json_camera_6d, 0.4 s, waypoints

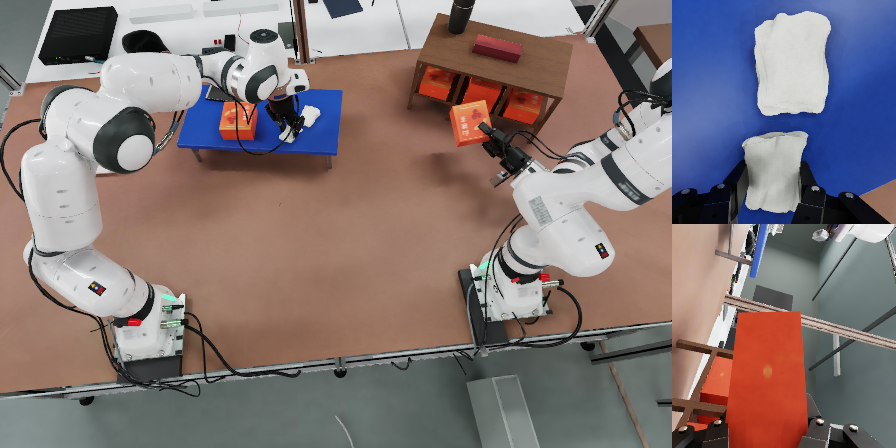R 450 -295 1193, -69 -71 16, -10 -11 -99, 50. L -151 -303 1245, 8 45 89, 85 44 -29, 44. Camera 1136, -2 -43 -90
{"right": {"position": [0.450, -0.295, 1.193], "rotation": [-0.720, 0.694, -0.005, -0.104, -0.115, -0.988], "gripper": 0.050}, "left": {"position": [-0.151, -0.303, 1.245], "rotation": [0.519, -0.782, 0.345, 0.851, 0.436, -0.292], "gripper": 0.044}}

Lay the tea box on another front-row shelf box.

{"right": {"position": [0.588, -0.295, 1.192], "rotation": [-0.959, 0.267, -0.093, -0.025, -0.410, -0.912], "gripper": 0.011}, "left": {"position": [-0.174, -0.322, 1.215], "rotation": [0.498, -0.787, 0.365, 0.867, 0.440, -0.235], "gripper": 0.076}}
